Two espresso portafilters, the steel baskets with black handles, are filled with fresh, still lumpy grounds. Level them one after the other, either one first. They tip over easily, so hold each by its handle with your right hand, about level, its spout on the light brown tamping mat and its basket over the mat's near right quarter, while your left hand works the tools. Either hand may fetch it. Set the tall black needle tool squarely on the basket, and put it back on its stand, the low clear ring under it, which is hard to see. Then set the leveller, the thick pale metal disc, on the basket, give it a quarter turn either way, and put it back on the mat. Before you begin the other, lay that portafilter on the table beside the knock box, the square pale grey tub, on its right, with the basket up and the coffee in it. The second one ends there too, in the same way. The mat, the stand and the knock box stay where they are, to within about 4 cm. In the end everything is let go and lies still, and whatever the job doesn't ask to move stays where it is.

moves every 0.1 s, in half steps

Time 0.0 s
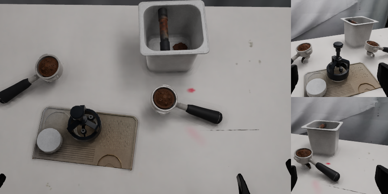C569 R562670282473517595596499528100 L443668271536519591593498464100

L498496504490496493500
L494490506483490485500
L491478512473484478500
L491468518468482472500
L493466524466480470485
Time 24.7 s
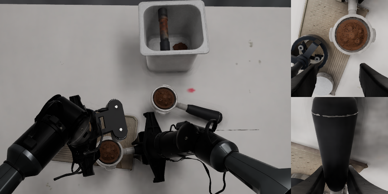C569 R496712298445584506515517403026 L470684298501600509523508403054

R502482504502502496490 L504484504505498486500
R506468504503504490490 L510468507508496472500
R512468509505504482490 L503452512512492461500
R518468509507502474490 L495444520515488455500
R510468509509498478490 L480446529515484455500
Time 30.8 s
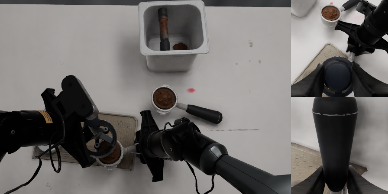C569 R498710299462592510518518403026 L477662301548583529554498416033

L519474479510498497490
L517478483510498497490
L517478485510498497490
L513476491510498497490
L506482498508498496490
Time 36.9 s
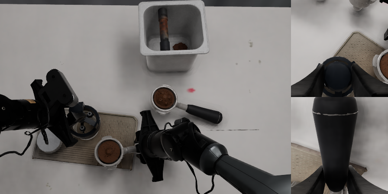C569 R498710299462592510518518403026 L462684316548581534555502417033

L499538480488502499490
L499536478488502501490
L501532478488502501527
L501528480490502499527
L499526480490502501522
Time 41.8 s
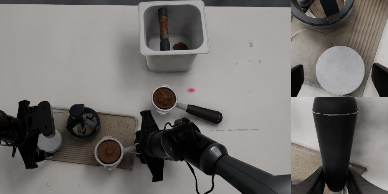C569 R498710299462592510518518403026 L439712305532594509523501403086

L508526496498502498500
L506518496
L504508496498500500460
L502504498498500500460
L500500498498500500460
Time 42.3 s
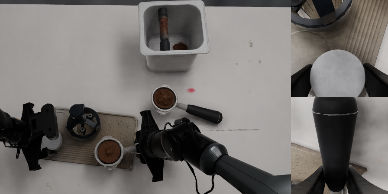C569 R498710299462592510518518403026 L440714305533594508522501402063

L500500498498500500460
L500500498498500500460
L500500498498500500460
L500468500
L502436500
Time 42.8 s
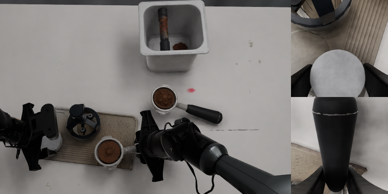C569 R498710299462592510518518403026 L440714304533594506522499402063

L504410494500502500490
L504390496506506500490
L519404479506512502490
L532424458504518502490
L537444452502518502490
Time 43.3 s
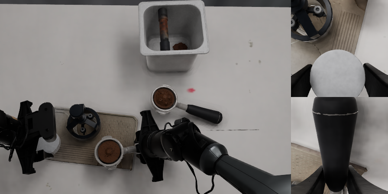C569 R498710299462592510518518403026 L444699299533594503515498401063

L560440461504522500490
L586430475508526498490
L597434486508526496490
L596440496510524495490
L572454502508518496490
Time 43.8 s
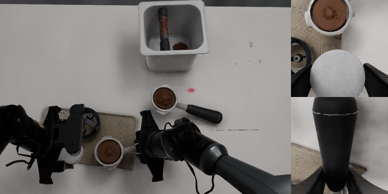C569 R498710299462592510518518403026 L460691293533594497497498400063

L570460508508516496490
L573464512506518496490
L555472513506514496490
L551480515506512496490
L549484515506512498490
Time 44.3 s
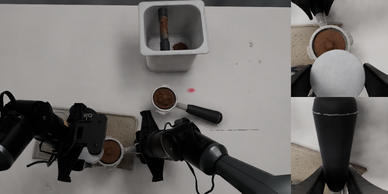C569 R498710299462592510518518403026 L472689293534594494486499401063

L543482515506510498490
L539484512506508496490
L533486512504506496490
L533488512504506496490
L529486514506504496490
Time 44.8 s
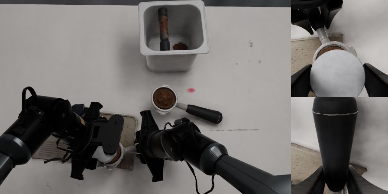C569 R498710299462592510518518403026 L478690294533594492480499402063

L519488511506502496490
L514492509506500496490
L511496511506500496490
L509500511504500496490
L510502509
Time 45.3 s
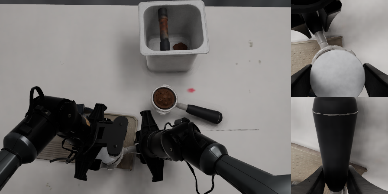C569 R498710299462592510518518403026 L480692293532594490479497402063

L508498508
L508492506506500496490
L508488506506500496490
L508488506506500496490
L508486508506500496490
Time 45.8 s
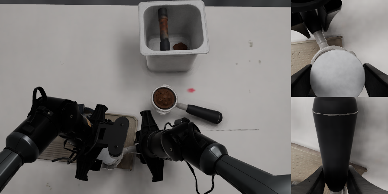C569 R498710299462592510518518403026 L480693293532594490479497402063

L508486508504500496490
L506486506504500496490
L506488506
L506488506
L504490506
L504490506
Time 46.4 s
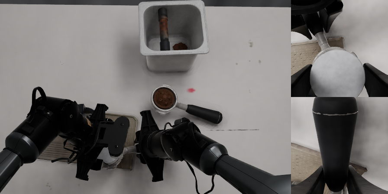C569 R498710299462592510518518403026 L480692294533594491478498402063

L502494504
L500496502
hold
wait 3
L496526498
L494552496496500502490
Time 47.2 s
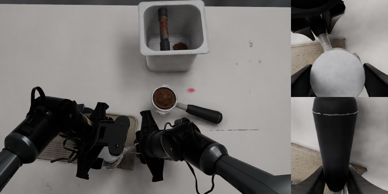C569 R498710299462592510518518403026 L481692295534594493478500402063

L492554494
L491550489492498504490
L489544489492496506490
L488542491492494506490
L490534491492478506490
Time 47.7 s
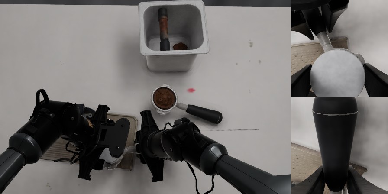C569 R498710299462592510518518403026 L481696295534594493479501402063

L490526491494462504490
L488526493494448504490
L484528495494444506490
L484528493494444506490
L482528491492446506490
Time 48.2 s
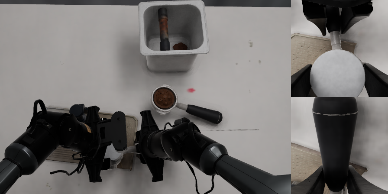C569 R498710299462592510518518403026 L482696296536593505512501401063

L481528489492448508490
L481530487492448508490
L481530487494448508490
L479530485494448508490
L479530485492450508490
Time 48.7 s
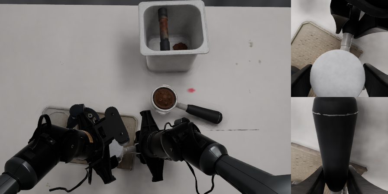C569 R498710299462592510518518403026 L481696297533593518546501411063

L479530485492450508490
L479530485492450508490
L479530485492450508490
L477530483492450508490
L477530483492450508490
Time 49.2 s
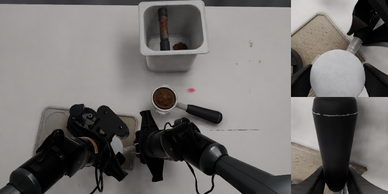C569 R498710299462592510518518403026 L481697297525593527573500432063

L477528485494450508490
L479528487494450508490
L479530489493450510490
L480530491493450510490
L480530491493450510490
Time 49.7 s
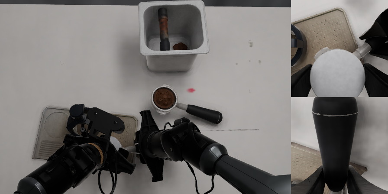C569 R498710299462592510518518403026 L480697297515593533592499462063

L480532491493448510490
L479532489493452512490
L479532487493456514490
L485500487493478514490
L493470490495498510490
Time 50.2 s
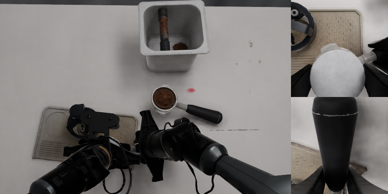C569 R498710299462592510518518403026 L479696296504594534599500489063

L482460495495516510490
L476452507498522504490
L453470513498526502490
L427490516498528504490
L421504511496526504490
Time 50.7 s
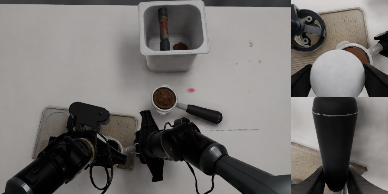C569 R498710299462592510518518403026 L471690296507595530597501475063

L415514509498524504490
L415512511500522502490
L415510513504520502490
L415516515506518500490
L417524517508518500490
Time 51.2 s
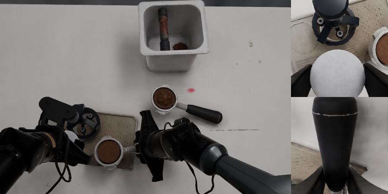C569 R498710299462592510518518403026 L454691298511595528593500463063

L421530519510518501490
L432546526510516501490
L444558533510516499490
L454562535506514498490
L467578524502508500490
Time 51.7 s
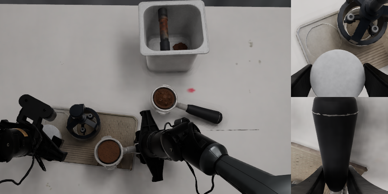C569 R498710299462592510518518403026 L442699304516593532589500454063

L475590515
L482582505
L486572493496498502490
L489564487494496504490
L491552483492496504490
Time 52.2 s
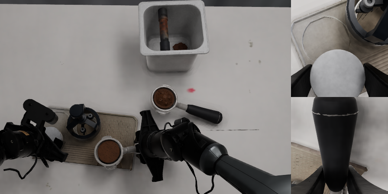C569 R498710299462592510518518403026 L440712305517593531589500454063

L491544481492498502490
L493534480492500502490
L493532478492500502490
L493526482492500504525
L493524482492500504525
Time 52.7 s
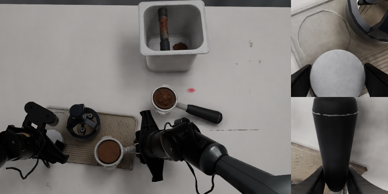C569 R498710299462592510518518403026 L440714305517594530589499454074

L493524482492500504521
L493524482492500504500
L493524482492500504500
L493524482492500504500
L493520482492502504500
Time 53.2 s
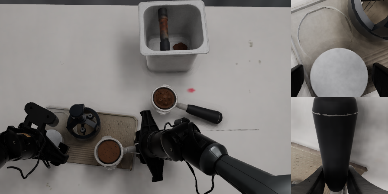C569 R498710299462592510518518403026 L440716304516594529589499455086

L495494478492502502500
L496468474492500500500
L493438476
L493416480498500500500
L494410496506500498500
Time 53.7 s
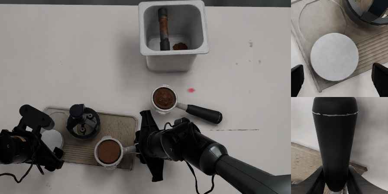C569 R498710299462592510518518403026 L438708299516596525589498454086

L495410510514500499500
L497436514512500499500
L499462510508500498500
L500480506
L502486506
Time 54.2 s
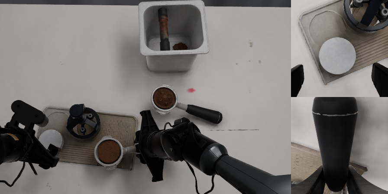C569 R498710299462592510518518403026 L438700300516594529589500454086

L502486506
L502486506
L502488504
L500492504
L500496502
hold
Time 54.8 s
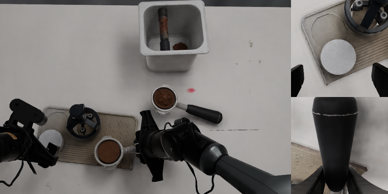C569 R498710299462592510518518403026 L438699301516594530589500454086

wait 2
R496464502
R494428504502500504490
R507410512500502504490
R515392525504502506490
R527390550505508512490
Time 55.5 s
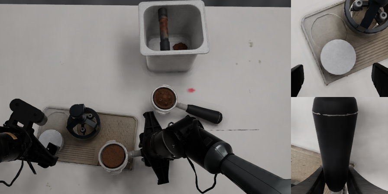C569 R502704296467594503520510403026 L438699301516594531589500454086

R540396564507512514490
R550406565505512512490
R555412559505512512490
R557414555505512512490
R559414555505514512490
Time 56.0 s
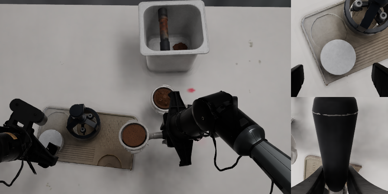C569 R515695305466594501512506401026 L438699301516594531589500454086

R538426544507510512490
R540428544509510511490
R548432545509510511490
R561428550510512509490
R548434543512510509490
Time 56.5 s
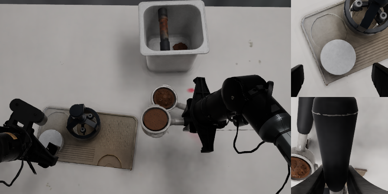C569 R527690311465594501505503400026 L438699301516594531589500454086

R550444543512508505490
R555456545512508503490
R569462552510510499490
R559464547510508499490
R561472550510508497490
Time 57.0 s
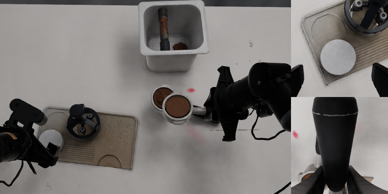C569 R540688317468595503500503400026 L438699301516594531589500454086

R563480550508508494490
R573486552508510492490
R557482545508508494490
R557484547510510497490
R559486553510512497490
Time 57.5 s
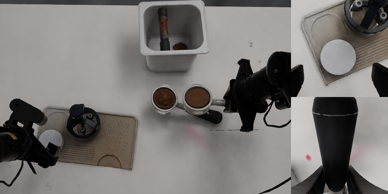C569 R552691323473596503494501400026 L438699301516594531589500454086

R569490560508516496490
R553484551510512499490
R553486555510516501490
R552488563512518503490
R558492575514524503490
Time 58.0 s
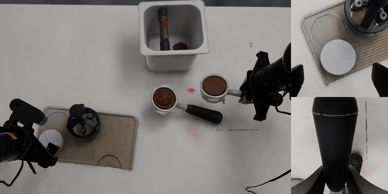C569 R564696330475597504484500401026 L438699301516594531589500454086

R544486563514520503490
R538484572516522505490
R535484584518524509490
R538486598519528511490
R532480608523528511490
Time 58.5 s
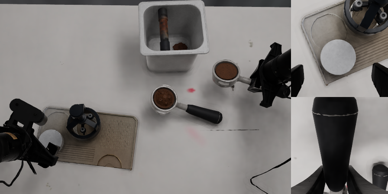C569 R572702341473596508471500404026 L438699301516594531589500454086

R523474616525526509490
R515466619527524510490
R501458620529520512490
R491452620531518514490
R486448609531516514490
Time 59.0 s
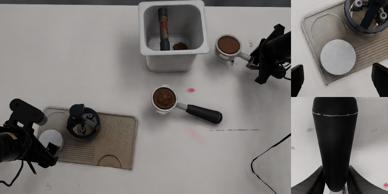C569 R573705360470593519460505409026 L438699301516594531589500454086

R480444609533514514490
R476440611535514514490
R479438591531510512490
R477440587531510512490
R473442589533510512490
